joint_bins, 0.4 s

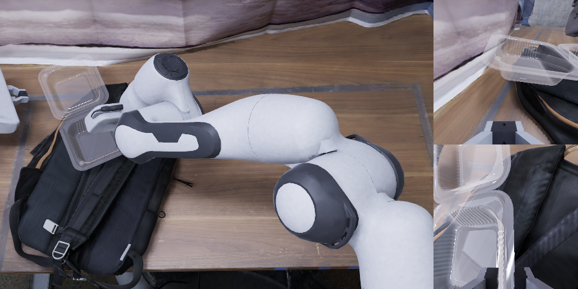R joints 8 56 35 -85 -8 151 56, 606 227 110, 3 47 -88, 36 -83 -43, 12. L joints 56 72 -45 -68 -14 120 153, 715 478 96, 34 -75 -57, -91 -41 0, 0. Camera 15 27 1136, 47 -2 -88, -3 -100 0

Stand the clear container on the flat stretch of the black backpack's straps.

130 133 126 131 127 130 128 33 128 128 128 128 128 128 128 0
